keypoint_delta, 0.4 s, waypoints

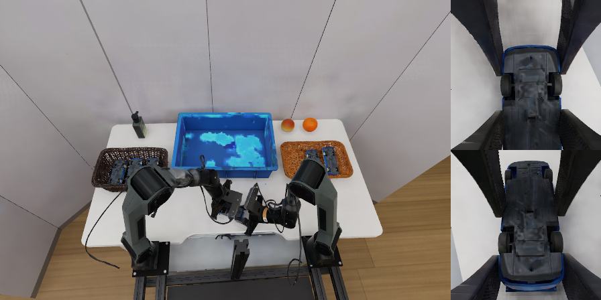R 62 985 338, -71 65 27, 36 0 93, 49. L 13 966 358, 33 93 -14, -37 -1 -93, 44. Camera 1018, 0 84 55, 100 0 0

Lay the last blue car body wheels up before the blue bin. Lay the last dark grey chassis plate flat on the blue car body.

R500499501507506506500506487 L500495500495500485505500517
